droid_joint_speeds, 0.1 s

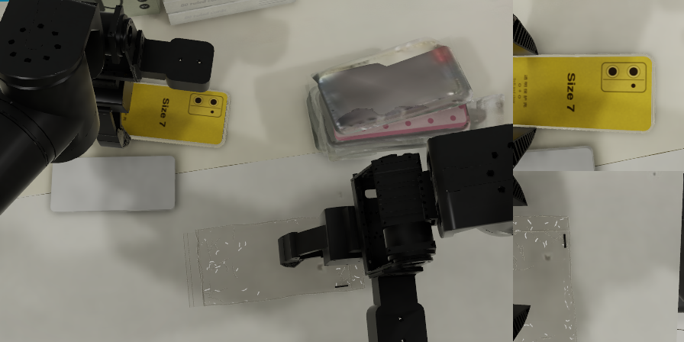R joints -35 -43 72 -109 54 -24 68, 264 -70 32, 0 18 -98, 4 98 18, 94. L joints -50 25 -72 -67 -29 25 -71, 492 154 4, 0 0 -100, -97 26 0, 74. Camera 156 34 889, 25 -4 -97, -15 -99 0

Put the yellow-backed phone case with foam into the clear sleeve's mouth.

[0.00, 0.00, 0.00, 0.00, 0.00, 0.00, 0.00, 0.00, -0.02, 0.33, 0.06, -0.70, -0.05, 0.33, -0.33, 0.37]
